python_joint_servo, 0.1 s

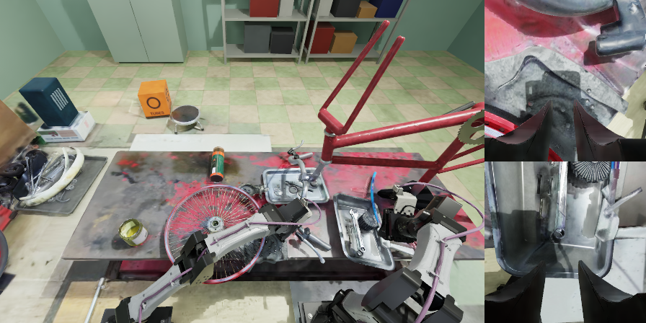R joints -49 78 68 -57 -21 -38, 216 -521 172, 51 -5 -86, -11 -99 -1, 32. L joints -63 150 143 -55 -3 -3, 267 -185 60, 25 -39 -88, -86 -52 -1, 20. Camera -51 -5 881, 65 -3 -76, -3 -100 1
right.servo_j([-0.862, 1.360, 1.183, -0.989, -0.365, -0.671])
right.gripper.move(0.032)
left.servo_j([-1.103, 2.612, 2.488, -0.961, -0.044, -0.060])
left.gripper.move(0.020)

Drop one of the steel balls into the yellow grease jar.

right.gripper.move(0.031)
left.servo_j([-1.106, 2.631, 2.505, -0.959, -0.026, -0.053])
left.gripper.move(0.019)
